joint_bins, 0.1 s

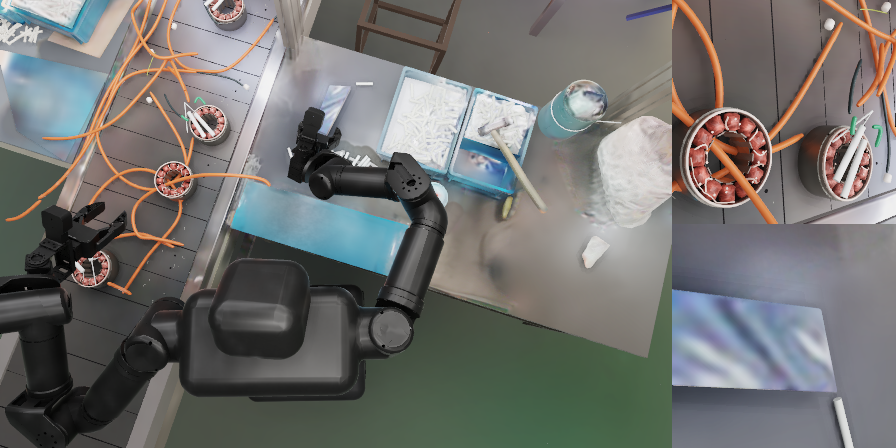R joints 98 -156 -66 -95 -124 -24 -73, 568 -96 18, 68 -24 -69, -33 -95 0, 76. L joints 55 40 83 -147 57 66 -39, 286 433 196, 67 -27 -70, -39 -92 -2, 55. Camera 99 -124 1268, 14 0 -99, -1 -100 0

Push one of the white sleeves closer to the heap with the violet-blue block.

131 120 125 137 125 123 121 174 128 128 128 128 128 128 128 150
